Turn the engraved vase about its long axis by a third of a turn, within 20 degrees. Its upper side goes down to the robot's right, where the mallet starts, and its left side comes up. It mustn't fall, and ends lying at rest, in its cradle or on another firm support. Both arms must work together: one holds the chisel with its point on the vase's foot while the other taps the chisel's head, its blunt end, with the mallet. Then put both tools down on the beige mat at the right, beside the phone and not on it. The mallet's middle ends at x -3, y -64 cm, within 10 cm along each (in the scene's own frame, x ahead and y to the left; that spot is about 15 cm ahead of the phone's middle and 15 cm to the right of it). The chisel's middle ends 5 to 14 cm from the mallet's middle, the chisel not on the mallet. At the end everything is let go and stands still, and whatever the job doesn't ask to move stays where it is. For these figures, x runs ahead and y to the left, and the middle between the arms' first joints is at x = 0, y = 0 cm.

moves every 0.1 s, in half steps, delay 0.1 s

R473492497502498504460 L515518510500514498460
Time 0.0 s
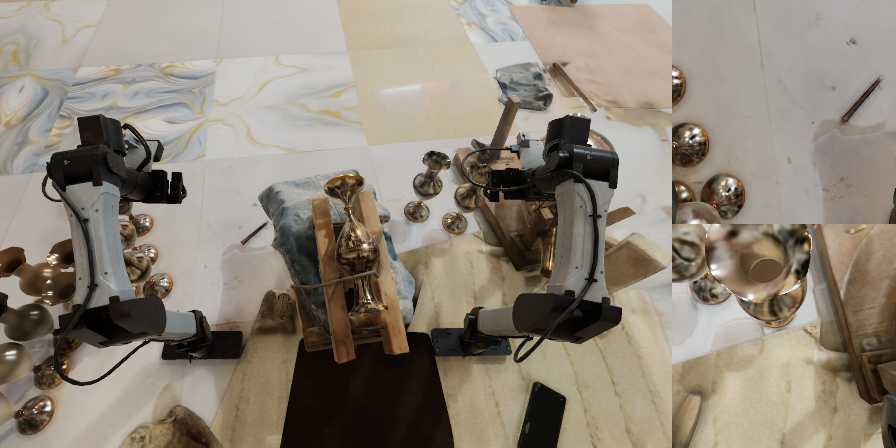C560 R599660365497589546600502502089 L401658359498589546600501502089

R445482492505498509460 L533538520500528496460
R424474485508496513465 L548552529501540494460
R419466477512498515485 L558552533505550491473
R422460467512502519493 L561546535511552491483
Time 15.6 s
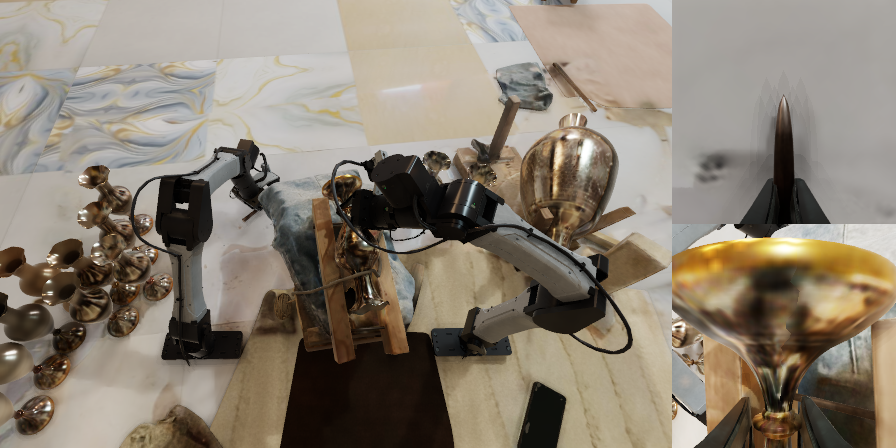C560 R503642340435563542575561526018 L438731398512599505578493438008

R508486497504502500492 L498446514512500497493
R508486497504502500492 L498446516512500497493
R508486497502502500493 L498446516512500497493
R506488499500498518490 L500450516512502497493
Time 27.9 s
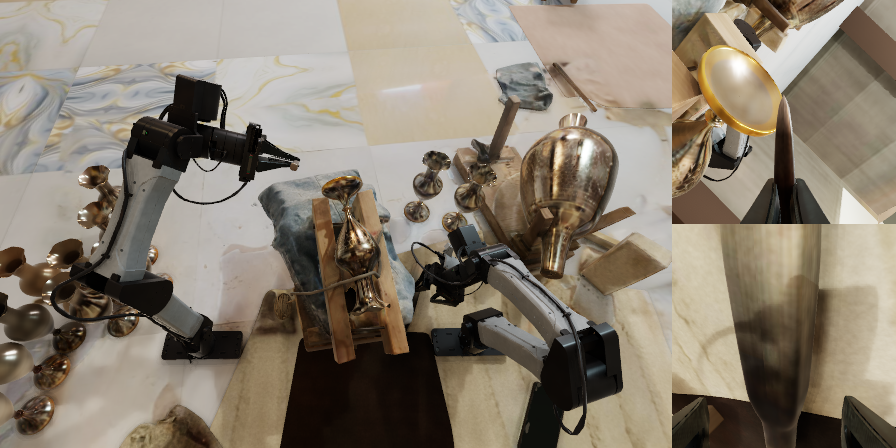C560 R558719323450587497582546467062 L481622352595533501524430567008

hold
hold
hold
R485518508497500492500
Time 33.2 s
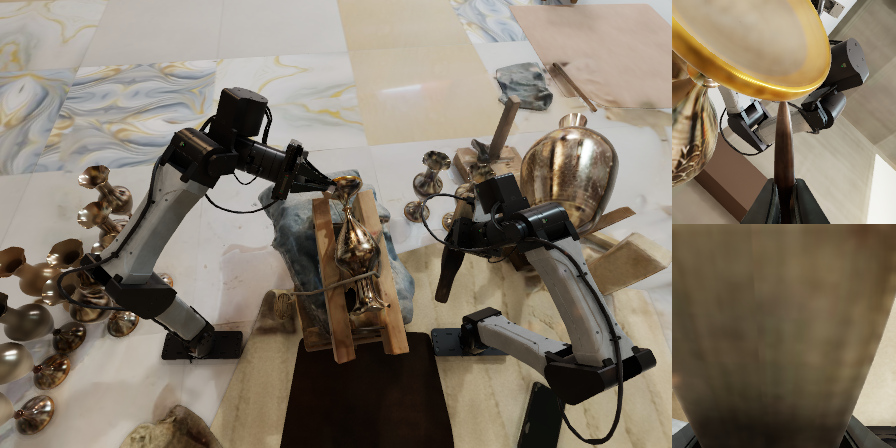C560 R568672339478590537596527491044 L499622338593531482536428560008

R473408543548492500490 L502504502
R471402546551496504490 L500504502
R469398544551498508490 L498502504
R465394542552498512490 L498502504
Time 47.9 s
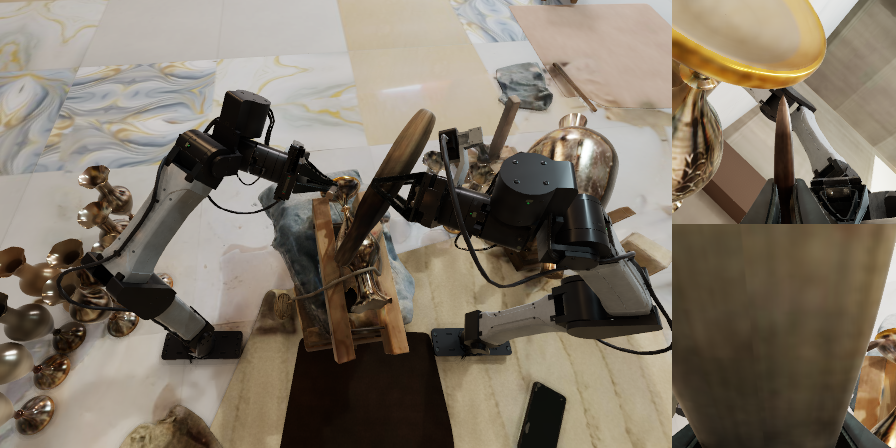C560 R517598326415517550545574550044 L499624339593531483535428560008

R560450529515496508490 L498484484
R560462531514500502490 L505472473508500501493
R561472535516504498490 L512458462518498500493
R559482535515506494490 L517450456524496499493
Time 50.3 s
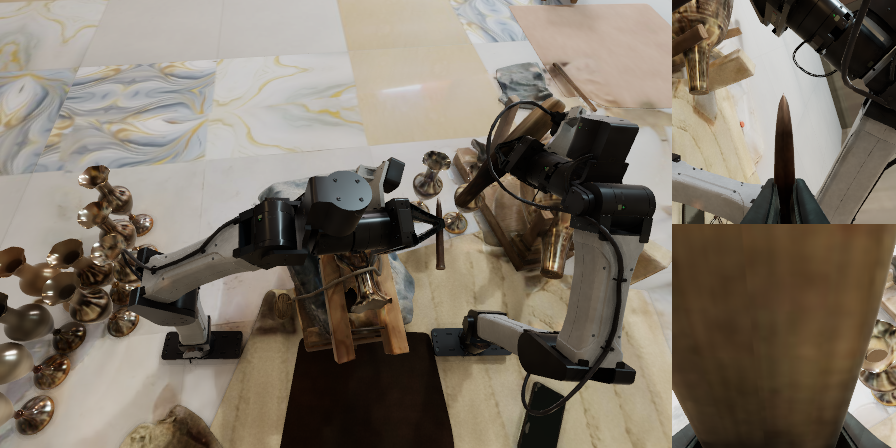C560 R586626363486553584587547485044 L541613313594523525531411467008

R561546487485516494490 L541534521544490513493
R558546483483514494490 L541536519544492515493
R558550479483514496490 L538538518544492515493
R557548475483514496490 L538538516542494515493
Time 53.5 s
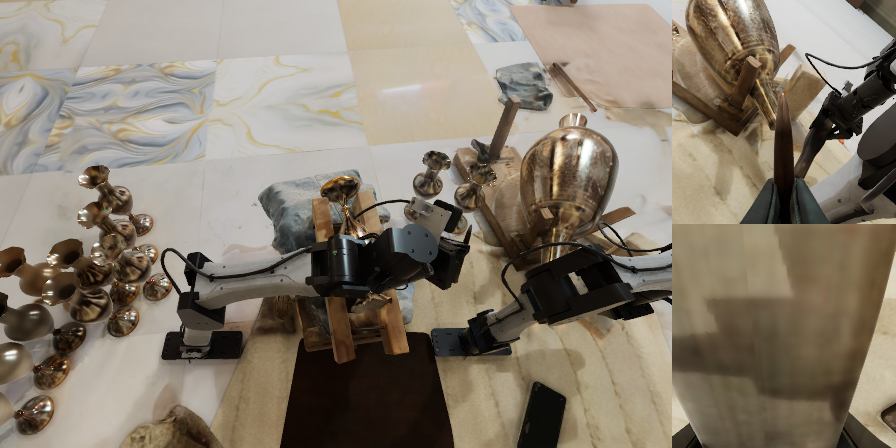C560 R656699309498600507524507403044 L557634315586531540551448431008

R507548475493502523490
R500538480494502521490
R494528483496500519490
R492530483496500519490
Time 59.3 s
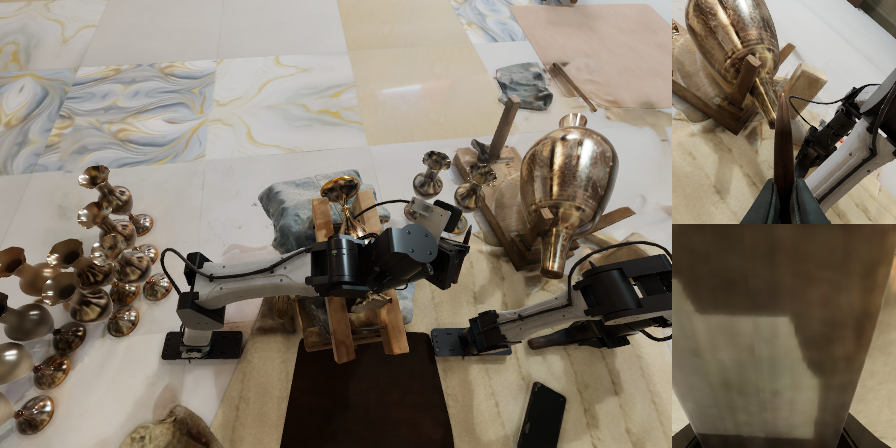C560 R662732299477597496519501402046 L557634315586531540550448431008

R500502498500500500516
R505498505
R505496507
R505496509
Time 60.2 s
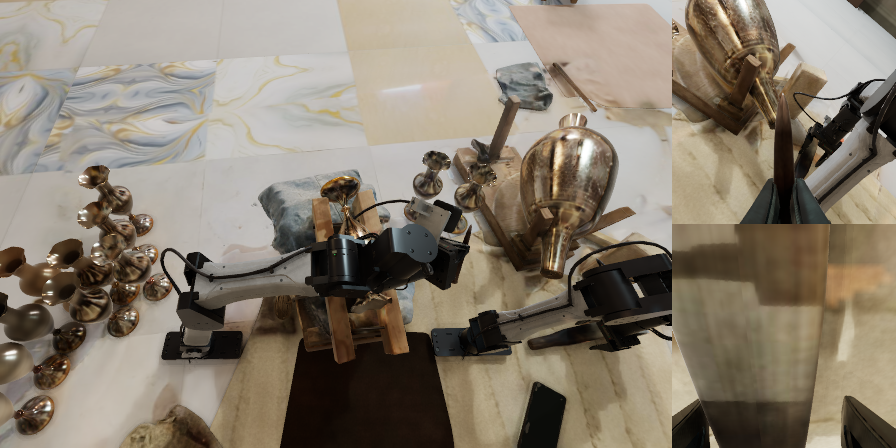C560 R665725299478598496519500402062 L557634315586531540550448431008

R472390515515500488500
R468390518516500482500
R462396519518500482500
R456404519518498482475
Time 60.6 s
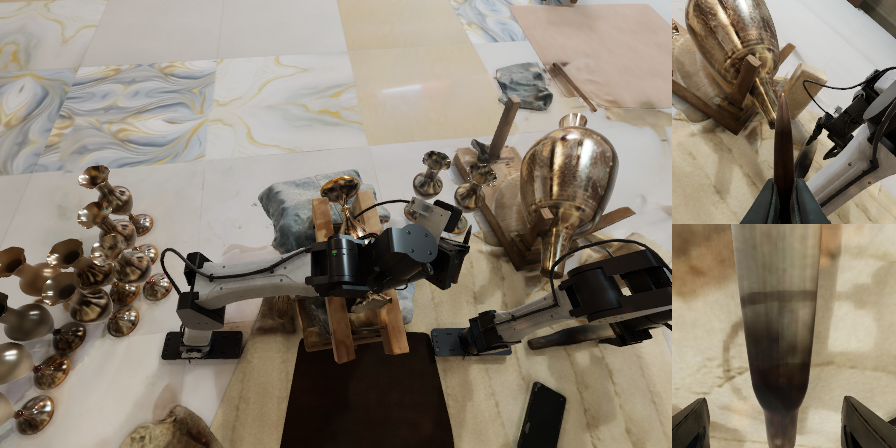C560 R662711301487599501519503402062 L557634315586531540550448431008

R446412518520498484475
R438422519520496484486
R434426522520496484500
R433428528520494482500
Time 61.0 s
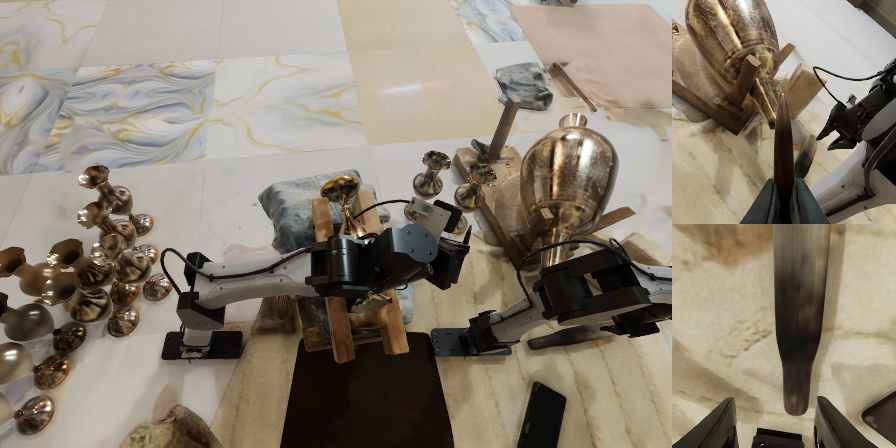C560 R655699302498600508519509402037 L557634315586531540550448431008

R433430532520492480500
R432436538518488478500
R433440544518486478500
R434444552518482478500
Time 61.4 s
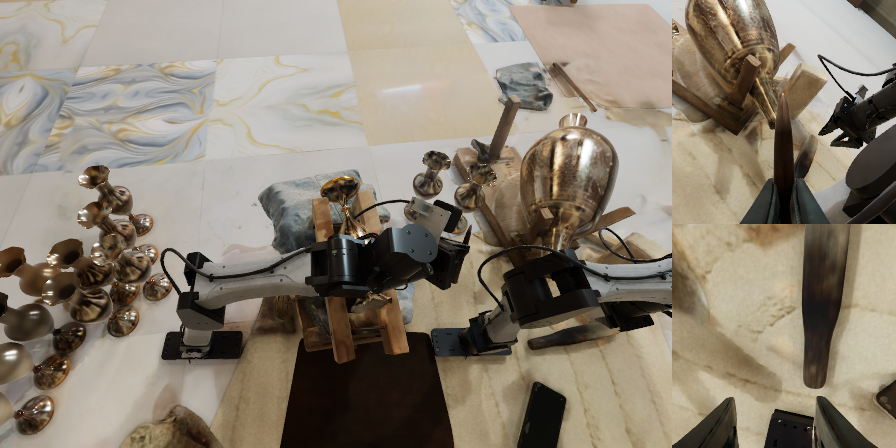C560 R646688306510598515524513404037 L557634315586531540550448431008

R436448552518482478500
R436452552518482478500
R434452552517482476500
R433454550520480478500
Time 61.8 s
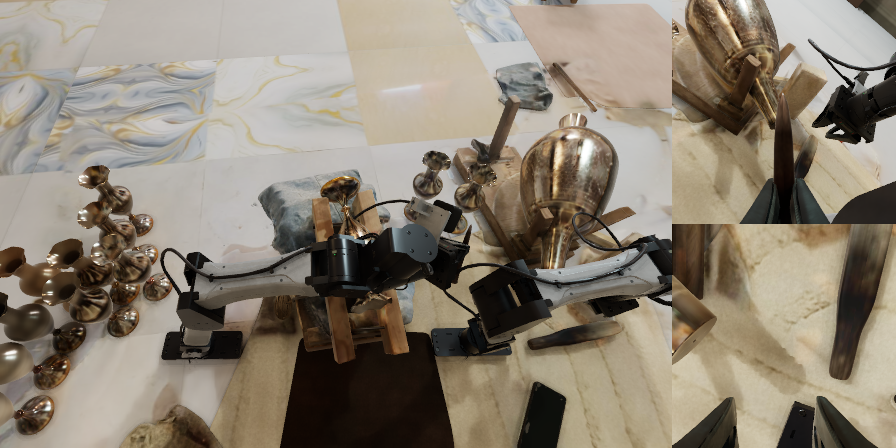C560 R636680313520595523537515408037 L557634315586531540550448431008

R433454550520480478500
R433458544522478479500
R431458544522478479500
R428458537524478479500
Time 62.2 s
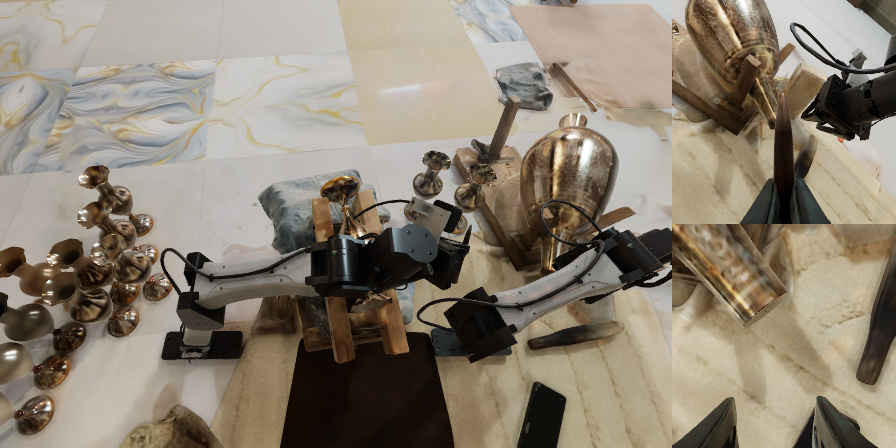C560 R625673320528590534551516415037 L557634315586531540550448431008

R428458535526476481500
R428458525528476483500
R428458521528476485500
R427456517531472486500
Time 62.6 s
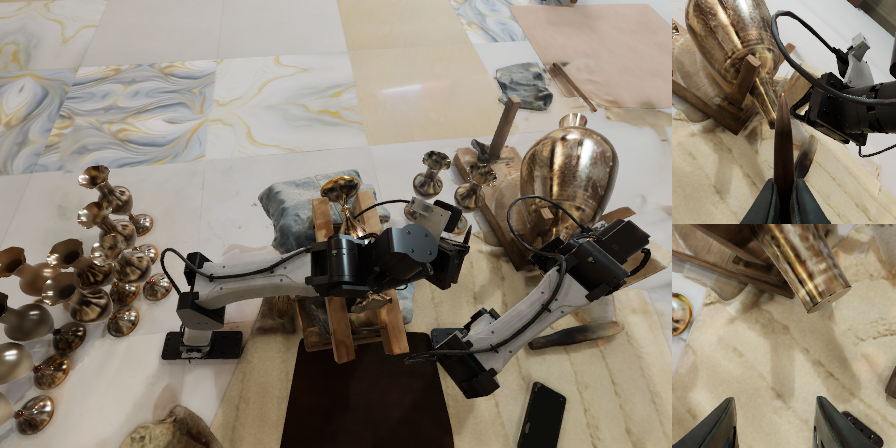C560 R613667324530582549565520427037 L557634315586531540550448431008

R425452513535472486500
R428448500539472489500
R427442495541470491500
R440442483544478495500
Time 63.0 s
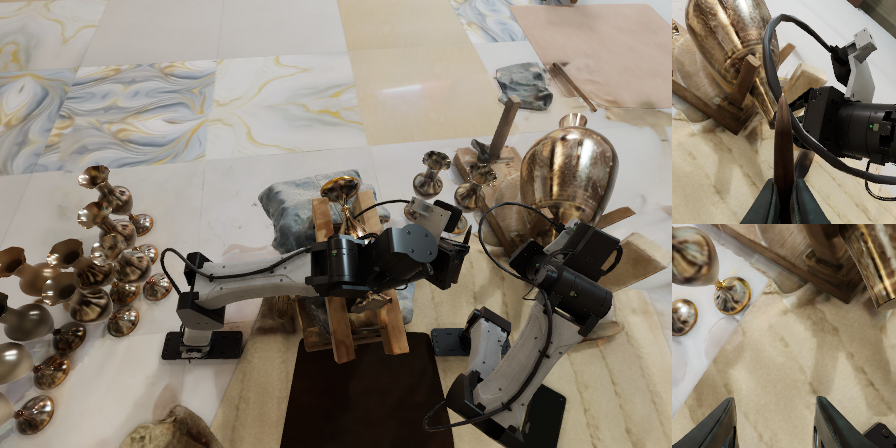C560 R600662324522573565579526445037 L557634315586531540550448431008

R435440481544470499500
R435442475545466503500
R442442471543470505500
R452444465541472509500
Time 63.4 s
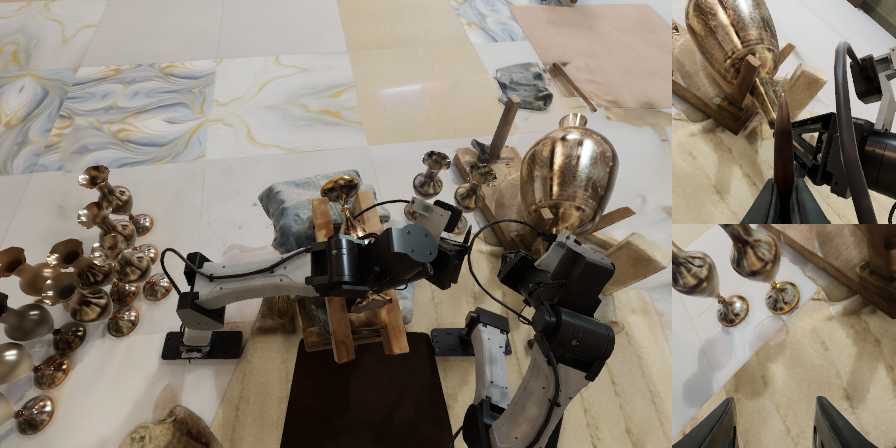C560 R589657320506561579588534467037 L557634315586531540550448431008

R453444461542470511500
R451446457540466513500
R454446453538468516500
R452444451536466518500
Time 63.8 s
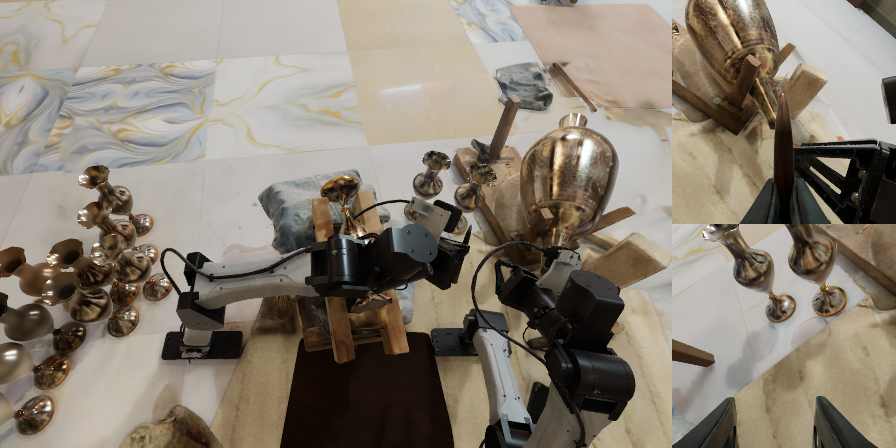C560 R583653314490549587590542486037 L557634315586531540550448431008

R450446448534460518500
R445446444532458518500
R441448443530456519500
R441448443530458517500
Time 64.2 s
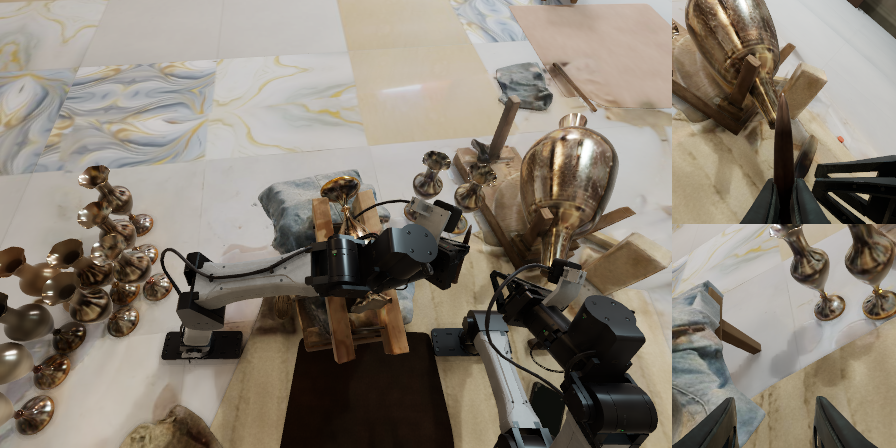C560 R576648307470538587587549508037 L557634315586531540550448431008

R443452446528458513500
R450456450525462511500
R463464460521472508500
R469466463521476506500
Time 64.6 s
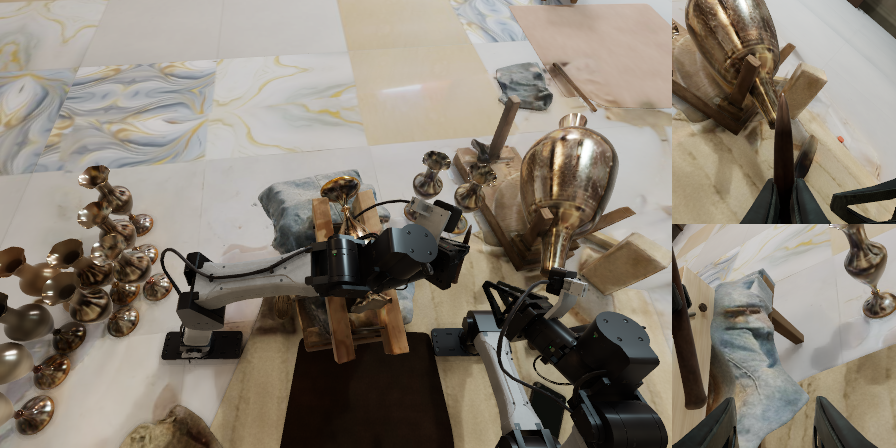C560 R569644301455531583581554524037 L557634315586531540550448431008

R473468463521478506500
R475468463521478504500
R480470464521480504500
R480472466521482504500
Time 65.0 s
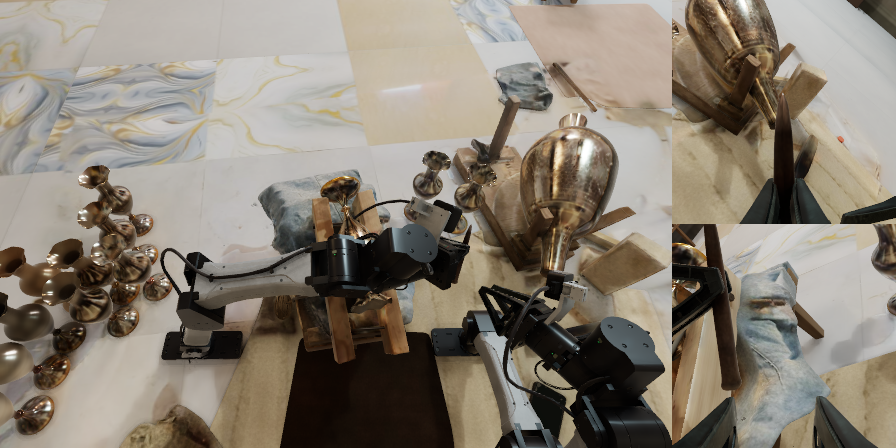C560 R566642298448528580578555531037 L557634315586531540550448431008

R482474468521482504500
R482474466521482504500
R484474468520484502500
R487474473520488502500
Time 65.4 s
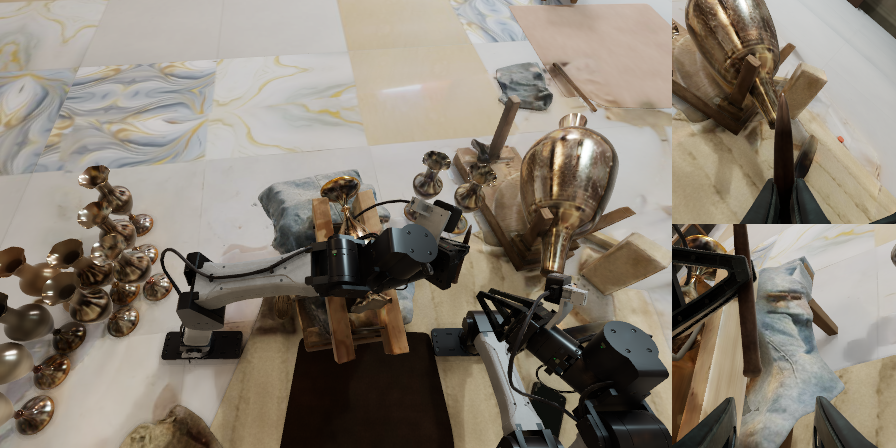C560 R565641296443526578575556536037 L557634315586531540550448431008

R491478477518490500500
R494480481518492500500
R496480482518494500500
R496480482518494500500
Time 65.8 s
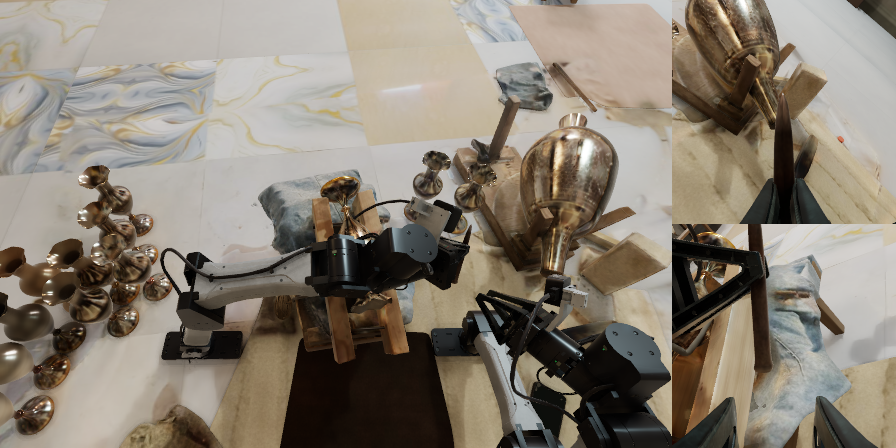C560 R564641295442526577574556538037 L557634315586531540550448431008

R496480484516494500500
R497482490514496500500
R498488498508498499500
R500494502
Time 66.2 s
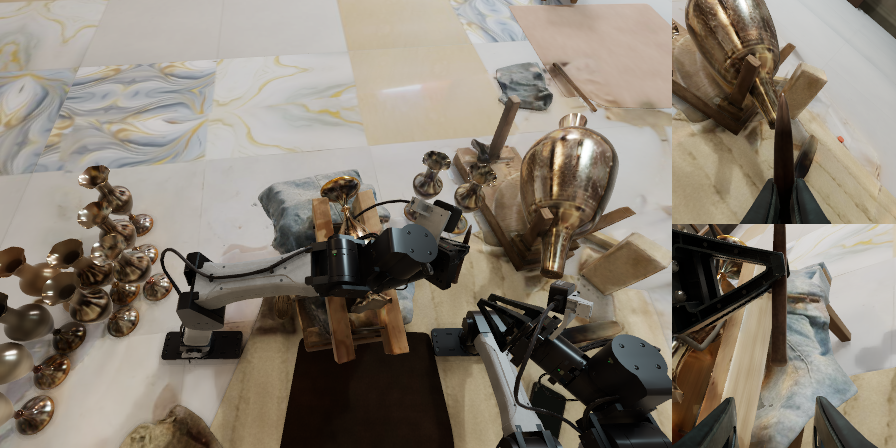C560 R563639293440520577573553543037 L557634315586531540550448431008

R500496502
hold
hold
hold
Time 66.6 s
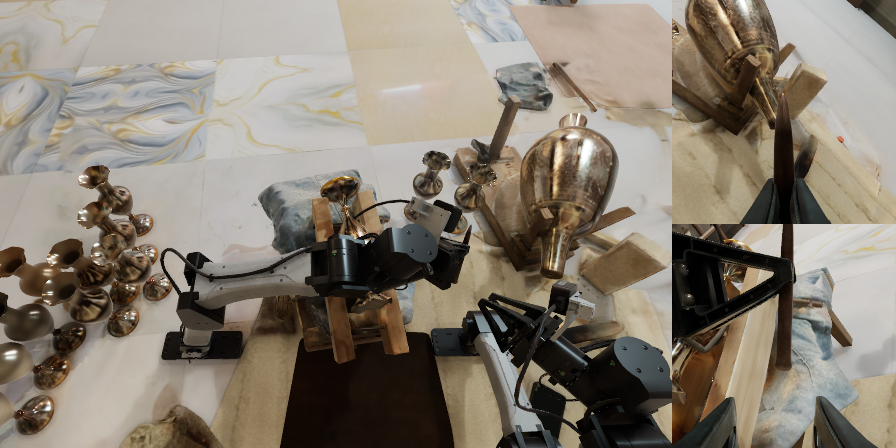C560 R563638293440520577573552544037 L557634315586531540550448431008

R500502504
R500502504
R488508522
R474514539
R464520555
R462516551
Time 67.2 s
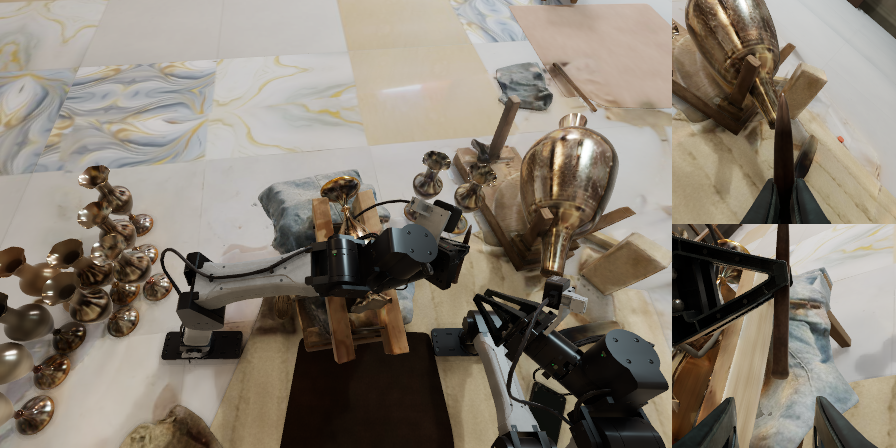C560 R561641298442522579575553541037 L557634315586531540550448431008

R468508534504494502500
R469504524504490502500
R472504519504490500500
R474506517502492500500
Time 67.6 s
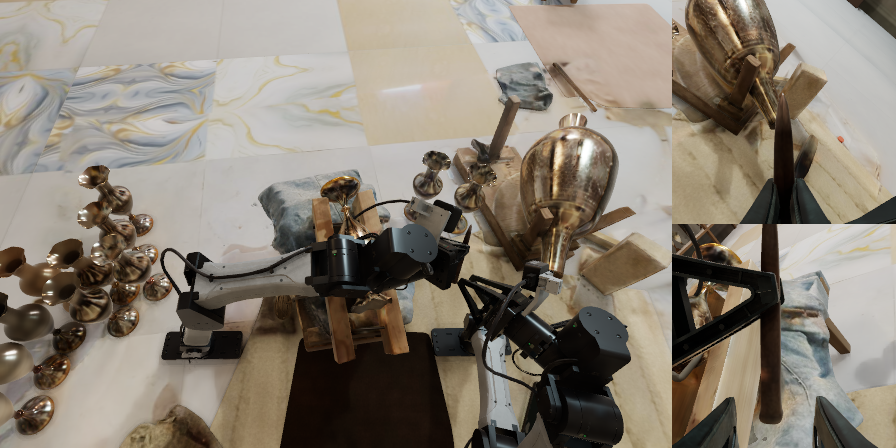C560 R557642304442520579575553541037 L557634315586531540550448431008

R478506517500492500500
R482508514498492502500
R484510516496492502500
R486512518494494503500
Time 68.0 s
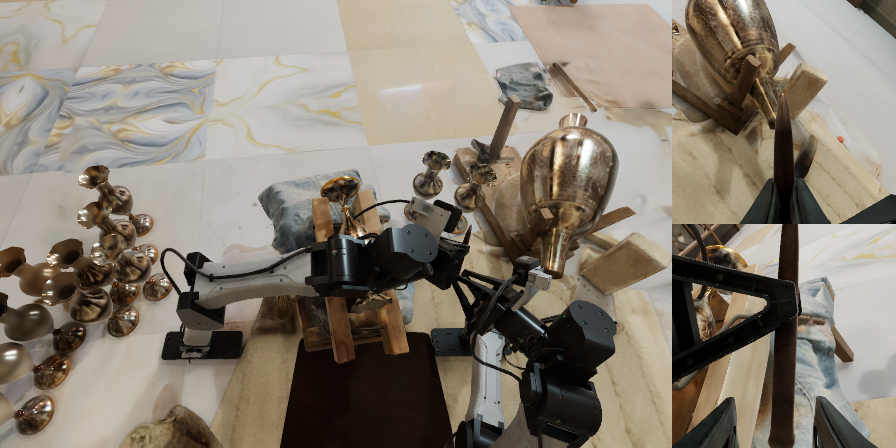C560 R554642306441519579575550544037 L557634315586531540550448431008

R486512518494496503500
R489512513493496505500
R493512509491494505464
R496512504489494505464
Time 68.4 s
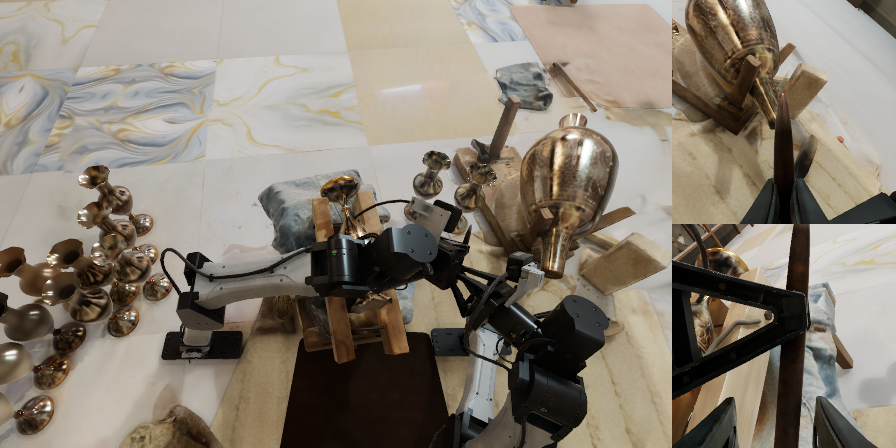C560 R554642308443519580576548543014 L557634315586531540551448431008

R492510501491492507485
R490508497491492507490 L506504497
R490508497491492507490 L506504497
R489508495491492507490 L506504497
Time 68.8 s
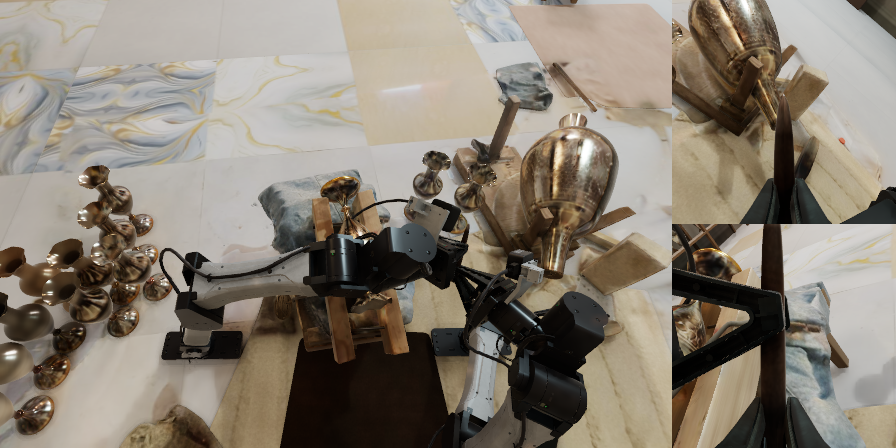C560 R554642309443519580576548543012 L556634315586531541552448432008

R491508493493492507490 L506504497
R491506493493494507490 L506502497
R493506495493496507490 L506502497
R493506495495496507490 L506502497
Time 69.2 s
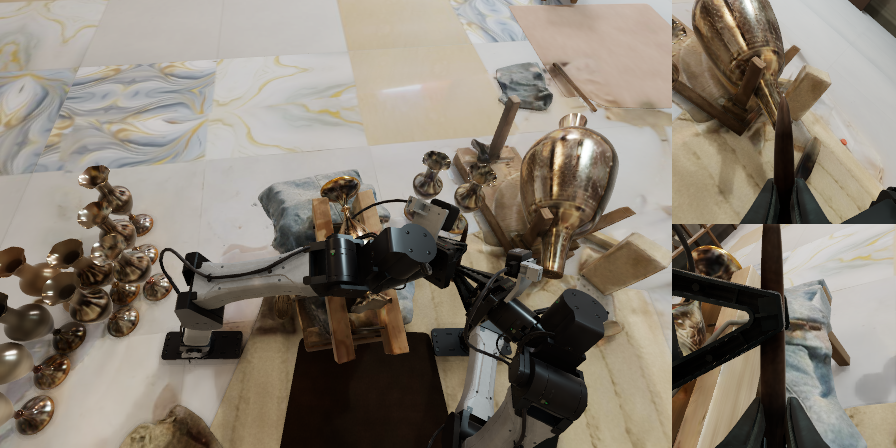C560 R553643309442520579576549543012 L556634315585531542552448432008

R493504495495496507490 L507500495
R493502495497496506490 L505498495
R493502495496496504490 L506498497
R493502495496496504490 L506498497
R493500495498496504490 L506496497
R493498495 L505496495
R493498495 L506496497
R495498495 L506496497
R495498495 L506496497
R495498495 L506496497
